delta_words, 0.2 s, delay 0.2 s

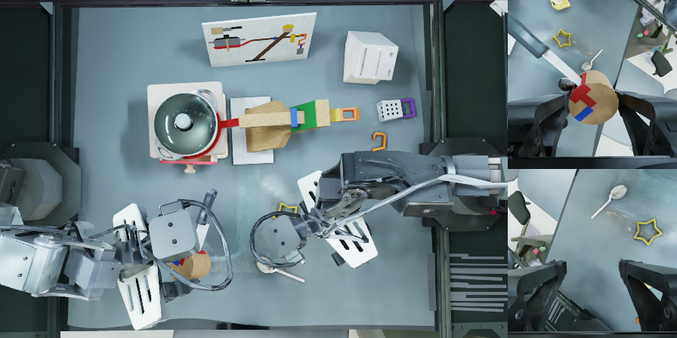R 134 634 -88, 3 89 -46, -44 43 79, 56. L -89 560 -115, 55 81 -17, 32 -39 -86, 44. Camera 848, 1 100 5, 100 -1 0

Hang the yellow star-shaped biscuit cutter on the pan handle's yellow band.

R left 17 down 59 away 5 tipaway 15 ccw 7 tipright 5 open 1 L right 2 down 10 away 41 tipnear 4 ccw 16 tipleft 7 close 44
